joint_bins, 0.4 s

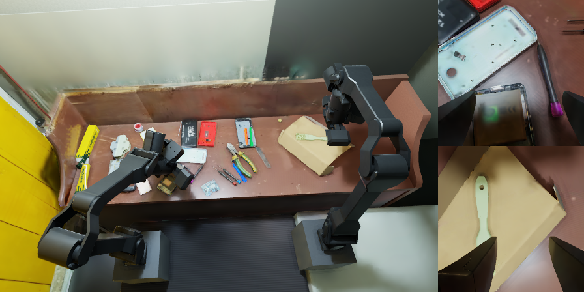R joints -3 102 92 -83 10 99, 312 -355 159, -6 -17 -98, -98 20 2, 41. L joints -20 76 37 -19 15 23, 273 164 67, 38 -42 -82, -73 -68 1, 67. Camera -138 41 854, 52 -2 -85, -7 -100 -2

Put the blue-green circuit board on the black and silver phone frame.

128 128 128 128 128 128 119 110 137 134 125 122 123 200
